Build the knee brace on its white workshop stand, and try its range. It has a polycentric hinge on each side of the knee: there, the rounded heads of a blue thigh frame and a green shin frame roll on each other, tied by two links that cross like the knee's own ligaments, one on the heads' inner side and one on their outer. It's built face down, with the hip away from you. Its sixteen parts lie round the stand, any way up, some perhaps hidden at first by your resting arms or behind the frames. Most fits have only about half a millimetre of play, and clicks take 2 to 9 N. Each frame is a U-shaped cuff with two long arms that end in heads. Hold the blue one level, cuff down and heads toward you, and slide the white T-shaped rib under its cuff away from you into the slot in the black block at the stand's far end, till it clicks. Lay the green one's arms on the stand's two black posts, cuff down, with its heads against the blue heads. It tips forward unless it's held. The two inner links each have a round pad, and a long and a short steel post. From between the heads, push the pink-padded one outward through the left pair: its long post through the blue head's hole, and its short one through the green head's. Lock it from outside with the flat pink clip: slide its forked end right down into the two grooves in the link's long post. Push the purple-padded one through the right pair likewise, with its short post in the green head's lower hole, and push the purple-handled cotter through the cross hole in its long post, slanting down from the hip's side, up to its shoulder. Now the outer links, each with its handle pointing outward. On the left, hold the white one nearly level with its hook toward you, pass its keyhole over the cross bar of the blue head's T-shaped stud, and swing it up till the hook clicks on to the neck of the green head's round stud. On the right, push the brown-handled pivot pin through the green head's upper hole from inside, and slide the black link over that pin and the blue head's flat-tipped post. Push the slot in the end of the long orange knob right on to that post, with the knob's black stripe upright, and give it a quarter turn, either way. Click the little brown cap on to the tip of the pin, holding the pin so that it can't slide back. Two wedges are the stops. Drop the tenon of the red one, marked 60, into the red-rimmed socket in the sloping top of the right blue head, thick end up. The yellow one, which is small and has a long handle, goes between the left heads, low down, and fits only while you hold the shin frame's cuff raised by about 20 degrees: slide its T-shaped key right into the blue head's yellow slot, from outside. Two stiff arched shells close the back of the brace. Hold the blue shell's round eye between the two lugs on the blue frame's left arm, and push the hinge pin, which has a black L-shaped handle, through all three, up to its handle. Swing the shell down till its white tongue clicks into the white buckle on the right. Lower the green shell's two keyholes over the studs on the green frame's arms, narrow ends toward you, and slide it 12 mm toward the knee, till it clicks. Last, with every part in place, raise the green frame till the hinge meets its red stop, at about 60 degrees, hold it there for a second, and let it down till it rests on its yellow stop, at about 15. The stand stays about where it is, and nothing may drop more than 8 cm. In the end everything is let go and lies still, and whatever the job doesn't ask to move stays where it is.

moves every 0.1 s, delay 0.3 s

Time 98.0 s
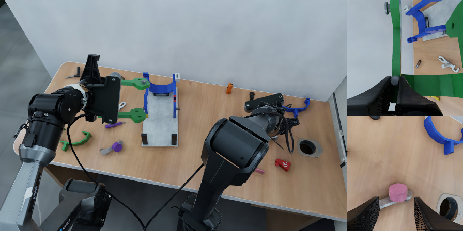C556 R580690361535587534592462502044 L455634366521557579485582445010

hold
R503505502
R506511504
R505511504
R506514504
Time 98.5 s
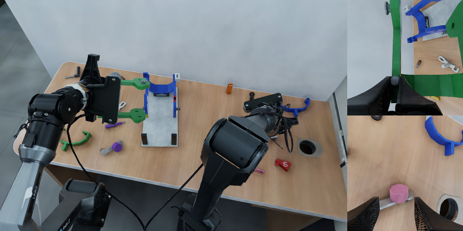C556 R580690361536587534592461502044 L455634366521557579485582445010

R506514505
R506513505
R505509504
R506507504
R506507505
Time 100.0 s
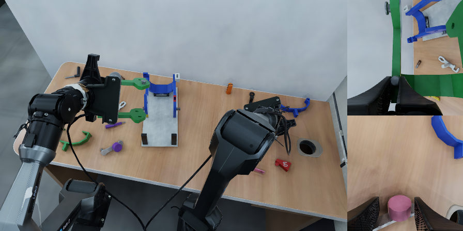C556 R582698364535587535592461503044 L455634366521557579485582445010

R502500499
hold
hold
hold
hold
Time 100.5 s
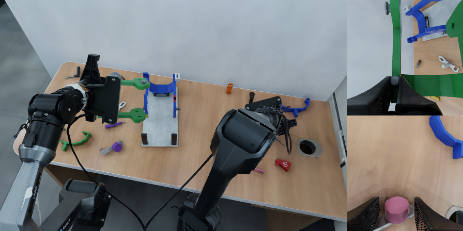C556 R583698365536587535592461503044 L455634366521557579485582445010

R499500500500501500460
R500500500500501500460
R499500500500500500470
R499500500500500500471
R499501500500500500471
R499501500500500500471
hold
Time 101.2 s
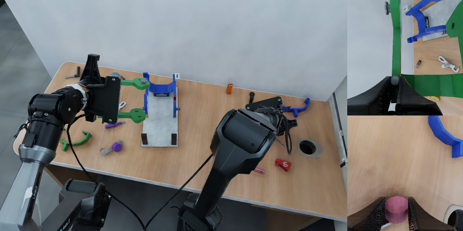C556 R584698365536587534592461502029 L455634366521557579485582445010

hold
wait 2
R501487500500498498490 L505506498496498494490
R503473500500496496490 L510512496492495488490
R504473501501491490490 L513517494488492483490
R505476504502487486490 L514520492486491482490
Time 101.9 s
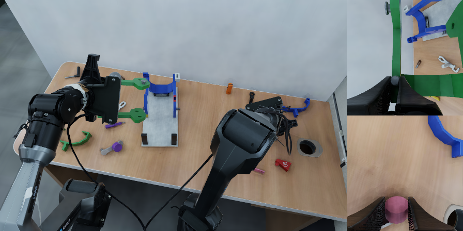C556 R584698365536587534592461502029 L455634366521557579486582445011

R503484506504484484490 L513521491485489483490
R500487508504482483490 L512522490484489484490
R495487510505481484490 L511523490484488484490
R492486512506481485490 L511524490483488485490
R486487512506480486490 L511524489483487486490
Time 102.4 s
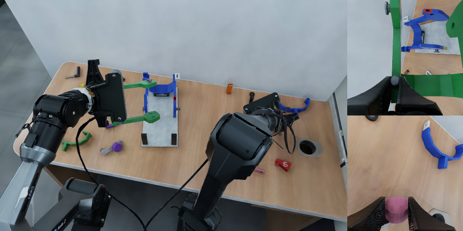C556 R585692365542581541584448515029 L459639363526561575511575435011

R482488512506479487490 L510524489483486486490
R477489511506478488490 L509523489483485487490
R473490511507478491490 L508523489483485488490
R466490511507477493490 L508523489484484488490
R462491510507476494490 L507523488484484489490
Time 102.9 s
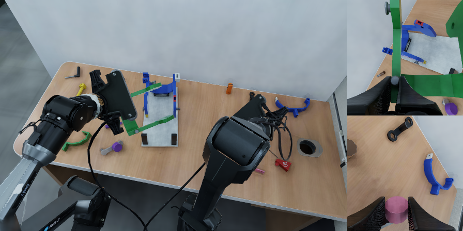C556 R579690370540571558567434534029 L464645359529569567539556426010

R459492507507476496490 L506522488484483490490
R456493505507476497490 L505521488484483491490
R470493503505484498490 L503516492489488495490
R470494500505485499490 L502515492490488495490
R466495498504484500490 L502516492490487495490
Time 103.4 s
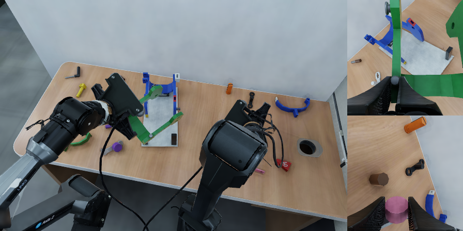C556 R564689373523563574547426548029 L468652355529575559563531429010

R470495498504486501490 L501514493491488496490
R467495496504485501490 L501515492490488497490
R464495494504484502490 L501515491490487497490
R467495494504486502490 L500514492491488498490
R465495492504485503490 L499514492491487498490
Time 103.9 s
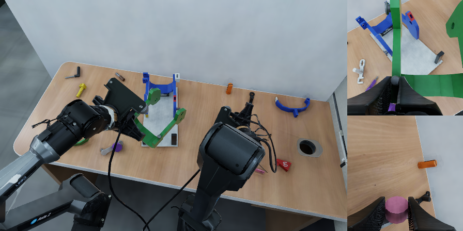C556 R549689373503559580534424555029 L470657352528579554578513439010

R463496490504485504490 L499514492492486497490
R465495490504486503490 L499514493492487498490
R464495487503486504490 L501517494492486499490
R463494485503485504490 L502519495492485501490
R464495485503485505490 L502519495493486501490
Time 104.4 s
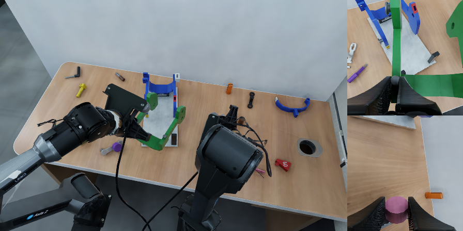C556 R535688370484556581526423558029 L471660349527582550588501452011

R463495483503485506490 L502519496495486502490
R464494481502485506490 L503520496496486503490
R465494481502486506490 L503519497497486504490
R478494487502491504490 L500514499498491504490
R490496494502496502490 L499511499499493504490
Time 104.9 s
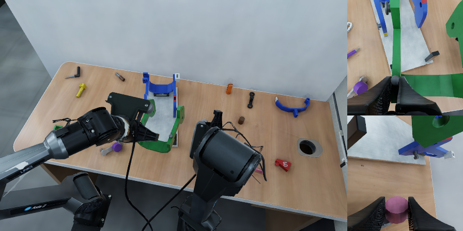C556 R520688364463552577519423561029 L474666346521586546595492470011

R498497499 L499511499500494504490
R501497500 L500511499500493504490
R501497500 L500511499501492504490
R501497500 L500511499501492504490
R501498500 L499511499502492505490
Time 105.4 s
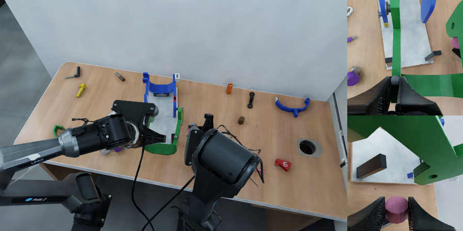C556 R512687360452549573515423562029 L477671345516588546598491484011

L495512502502493507490
L491511504502494508490
L488511505502495509490
L488510504502495509490
L488509505502496509490
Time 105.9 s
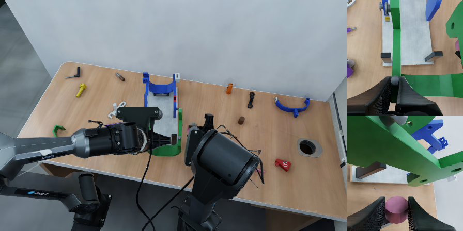C556 R513686360453549573515423562029 L479675344511588547599491495011

L489508506502497508490
L490507506502499507490
L491506506501499506490
L492506506501500506490
L494506506501500505490
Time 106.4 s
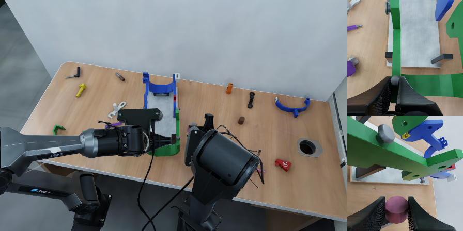C556 R513686360453549573515423561029 L478678345505588547600494500011

L494505505502501505490
L494503505502501505490
L494502504502501505490
L495502504502501505490
L495502504501501505490
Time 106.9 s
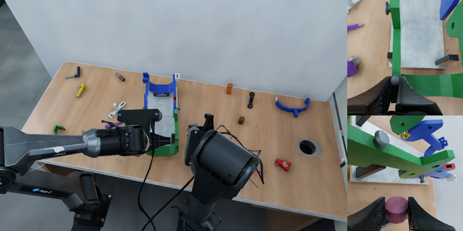C556 R513686360453549573515423561029 L477680345503588547600495501011

L494502504501501505490
L495501503501501504490
L496501502501501503490
L497501501
L497501500
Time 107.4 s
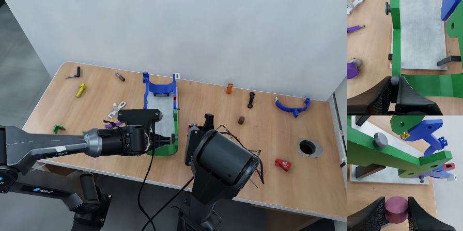C556 R513686360453549573515423561029 L477680346502588548600497501011

hold
hold
hold
hold
L499502501
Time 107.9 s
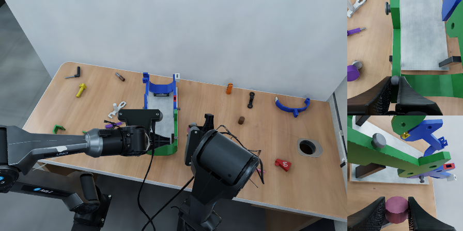C556 R513686360453549573515423561029 L476680347501587548600499500011

L498504503501500501490
L499505504
L500504503
L502502502
L503501501
L503501501
L503501501
L504501500
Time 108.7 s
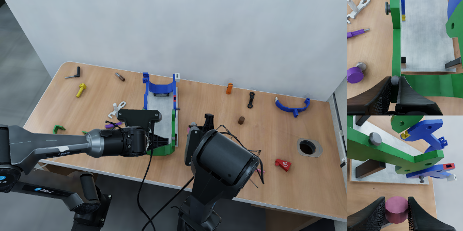C556 R513686360453549573515423561029 L474681347498587549600502500011

L503501500
L502500500
hold
hold
hold
L502501501
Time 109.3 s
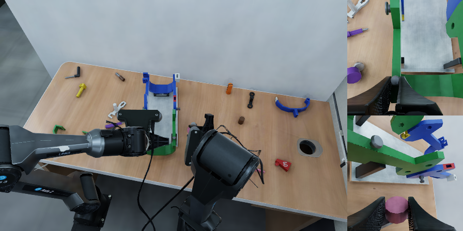C556 R513686360453549573515423561029 L475682348499587549600501500011

L503502502500500499490
L503501502
hold
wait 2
R510498512498508502490
R519495524496515503490
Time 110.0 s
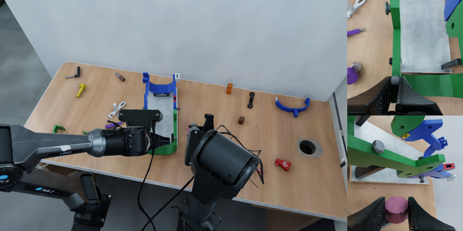C556 R513686360453549573515423561029 L476682348500587549600500500011

R518496522496514503490
R522494526496516504490
R523491528496518505490
R525487533497521507490
R526485533497523509490
R524483532498523511490
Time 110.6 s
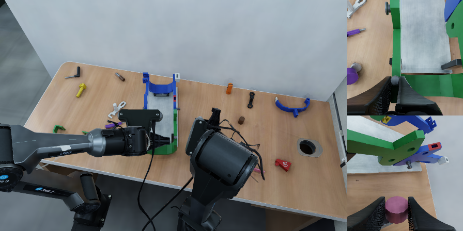C556 R519684368464550579531426560029 L476682348500587549600500500011

R522481530498522512490
R519482527498522513490
R518482525498521513490
R516484523498521514490
R515485521499520514490
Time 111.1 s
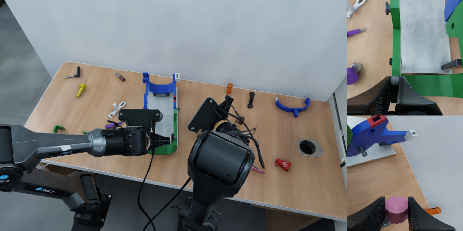C556 R528679378481549585556434550029 L476682348500587549600500500011

R513486519499520515490
R511486518499519516490
R509486517499519517490
R508486516499519517490
R505487514499518517490
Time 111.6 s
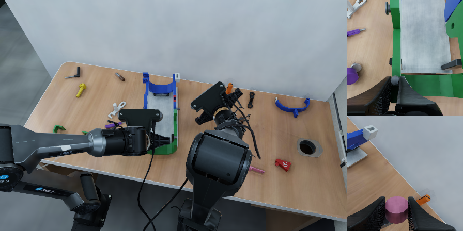C556 R534674387497548588581450530029 L476682348500587549600500500011

R504488513499518518490
R501488512499517518490
R500488511500517519490
R498488510500516519490
R496489509500516519490
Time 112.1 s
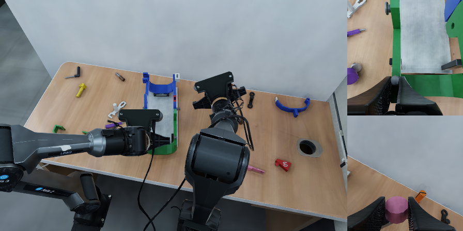C556 R536670391506550586595470511029 L476682348500587549600500500011

R494489509499515519490
R492489508499514519490
R490490507499514520490
R488491506499514520490
R486491505498514521490
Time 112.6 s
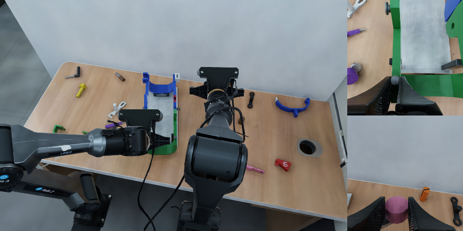C556 R535668394512553584599496488029 L476682348500587549600500500011

R484491505498513521490
R482492504498513521490
R481492503498513521490
R479492502497512521490
R478492501497511520490
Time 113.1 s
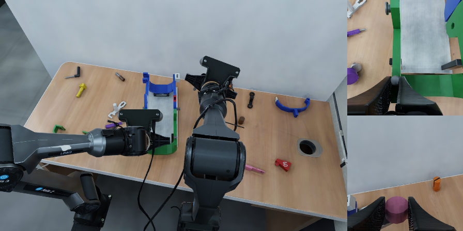C556 R530666396512559580592523469029 L476682348500587549600500500011

R476492500496511520490
R474493499496511521490
R473492498495511521490
R471492497495510521490
R471492496495509520490
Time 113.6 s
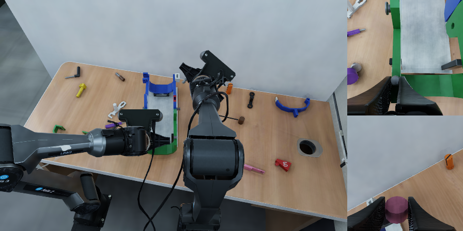C556 R521664396508566575572548451029 L476682348500587549600500500011

R473493496495508518490
R474492496495507516490
R475492496495506515490
R474492495495505515490
R474492494495505514490
